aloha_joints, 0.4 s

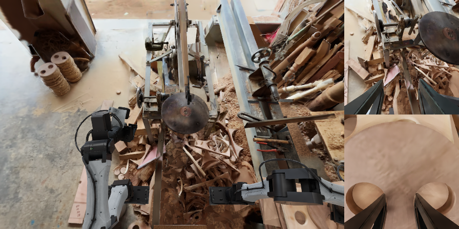R joints -101 97 86 -68 2 7, -71 -600 111, -7 -19 -98, -95 32 1, 40. L joints 7 52 64 -59 21 8, 248 222 219, 67 -29 -69, -23 -96 17, 49. Camera -89 41 923, 49 0 -87, 1 -100 1
[0.116, 0.912, 1.113, -1.026, 0.368, 0.135, 0.50, -1.756, 1.696, 1.507, -1.182, 0.036, 0.130, 0.40]

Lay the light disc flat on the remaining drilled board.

[0.198, 0.971, 1.182, -1.078, 0.354, 0.307, 0.51, -1.756, 1.706, 1.507, -1.172, 0.027, 0.127, 0.00]
